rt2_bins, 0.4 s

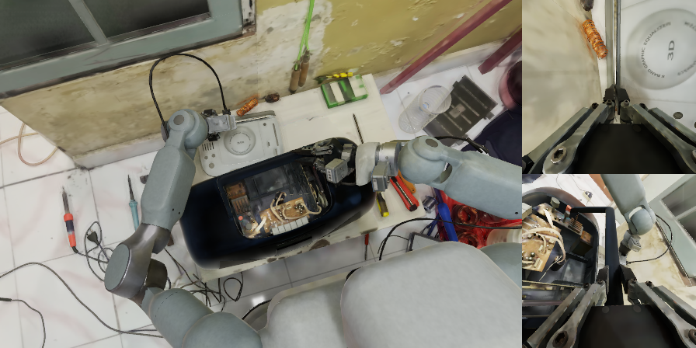R 382 -20 269, 41 80 -44, 68 5 73, 21. L 608 138 43, 35 -28 -90, -92 9 -38, 3. Camera 133 140 1192, 24 -7 -97, -27 -96 0

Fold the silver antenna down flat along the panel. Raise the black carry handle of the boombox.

0 106 127 143 132 71 128 255 128 128 128 128 128 128 248
